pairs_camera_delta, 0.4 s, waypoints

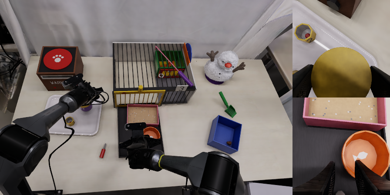R -21 179 808, 4 -1 100, 99 -10 -4, 26. L -280 9 837, -34 12 93, 83 -44 36, 70. Camera 867, 10 -48 -87

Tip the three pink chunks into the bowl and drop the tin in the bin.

R: position x=+0 y=+0 z=-1 rotation rx=-0.1 ry=+0.0 rz=-0.2 grip=+1 | L: position x=+3 y=-8 z=-8 rotation rx=+0.7 ry=+0.8 rz=+0.1 grip=-9
